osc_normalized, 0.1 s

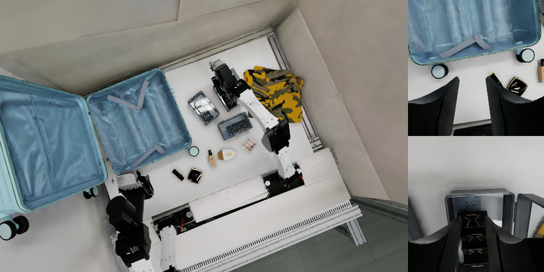R 557 -180 54, 52 4 -85, 15 -99 5, 35. L 267 290 300, 75 -13 -65, -16 -99 1, 39. Camera 278 28 1061, 7 -3 -100, -36 -93 0

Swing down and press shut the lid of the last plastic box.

[-0.059, -0.025, 0.222, 0.027, -0.090, 0.002, 0.52, 0.000, 0.000, 0.000, 0.000, 0.000, 0.000, 0.16]
